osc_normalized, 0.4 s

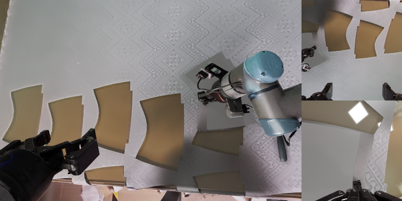R 519 140 18, -7 41 -91, -15 90 41, 0. L 371 403 438, 49 3 -87, -4 100 1, 88. Camera 359 172 806, 20 21 -96, 4 -98 -21

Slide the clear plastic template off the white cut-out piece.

[0.054, -0.083, -0.002, 0.000, 0.000, 0.000, 1.00, 0.000, 0.000, 0.000, 0.000, 0.000, 0.000, -1.00]
